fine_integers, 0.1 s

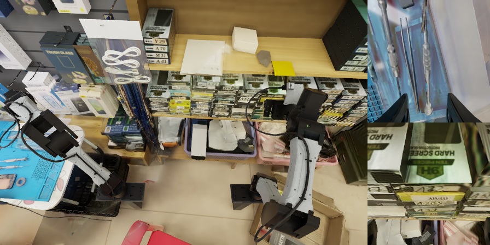R 276 -350 256, 82 -3 -57, -2 -100 1, 98. L 247 674 72, 1 28 -96, 95 -30 -8, 35. Camera -187 3 874, 52 2 -86, 1 -100 -1
27600,-35036,25560,27612,-207,14531,9820,24667,67405,7193,-23543,-17070,-2528,3508

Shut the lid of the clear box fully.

27601,-35031,25566,27611,-201,14533,9820,26419,65449,9194,-23479,-14126,-3399,4920
